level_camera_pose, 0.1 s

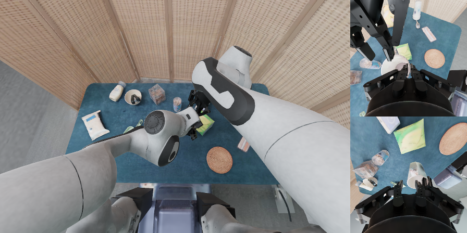R 77 600 282, -40 89 -21, 45 -1 -89, 38. L 82 641 206, 44 87 23, 47 -1 -88, 8. Camera 869, -1 92 39, 100 1 0
R519650320460589479545499411038 L520660302544587523547499412008

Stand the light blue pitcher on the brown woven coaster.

R518650321458588478546500411038 L519664301542588522546500411000
